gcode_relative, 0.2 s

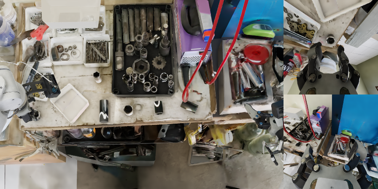R 454 -337 195, 93 27 -26, 28 -96 1, 120. L 467 374 70, 1 0 -100, -92 -39 -1, 47. Camera 191 27 1166, 28 -1 -96, -4 -100 0

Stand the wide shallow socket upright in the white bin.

T2 G91 G1 X-0.1 Y0.5 Z0.1 A0.0 B0.0 C0.0 S45.9
